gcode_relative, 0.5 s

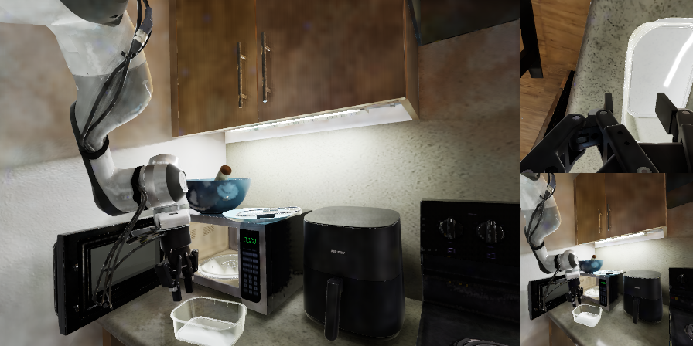R 521 128 130, -1 -16 -99, 100 2 -2, 45. Camera 6 -293 425, 93 37 0, 37 -93 -2

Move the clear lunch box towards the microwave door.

G91 G1 X-0.3 Y-6.2 Z-41.0 A0.1 B0.2 C-0.1 S45.1
